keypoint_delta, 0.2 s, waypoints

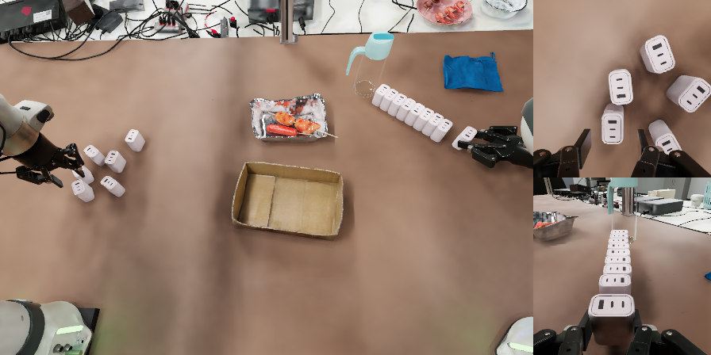R 505 735 486, -66 44 61, 68 0 73, 44. L -546 691 374, 1 100 0, 88 -1 48, 54. Camera 782, -5 89 46, 100 5 0

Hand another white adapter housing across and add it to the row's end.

R499500501527500528473501470 L500502499497501497505501501
